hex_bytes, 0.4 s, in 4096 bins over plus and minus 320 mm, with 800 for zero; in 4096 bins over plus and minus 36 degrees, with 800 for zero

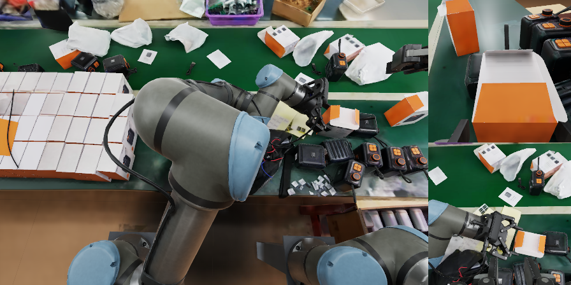R 351 321 293, 0 87 50, 100 1 -2, 30. L 405 678 384, 83 51 -21, -24 0 -97, 87. Camera 752, -2 92 40, 100 2 0

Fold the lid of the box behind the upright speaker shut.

800800800800800800A8881D7FE7707F777B805004
